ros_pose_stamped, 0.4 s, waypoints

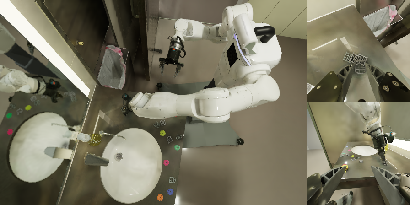R 353 -16 142, 35 90 -26, 93 -37 0, 58. L 590 108 40, 29 -31 -91, -70 -71 2, 30. Camera 479 437 1071, -3 -31 -95, -100 10 0
right_pose: {position: {x: 0.3527, y: -0.0165, z: 0.1422}, orientation: {x: -0.656, y: -0.446, z: -0.502, w: 0.344}}
right_gripper: {position: 0.0579}
left_pose: {position: {x: 0.5895, y: 0.1081, z: 0.0395}, orientation: {x: 0.904, y: -0.368, z: 0.196, w: 0.090}}
left_gripper: {position: 0.0298}

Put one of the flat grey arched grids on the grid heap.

right_pose: {position: {x: 0.3528, y: -0.0164, z: 0.1422}, orientation: {x: -0.656, y: -0.446, z: -0.502, w: 0.343}}
right_gripper: {position: 0.0581}
left_pose: {position: {x: 0.6087, y: 0.1059, z: 0.0324}, orientation: {x: 0.918, y: -0.329, z: 0.204, w: 0.083}}
left_gripper: {position: 0.0238}
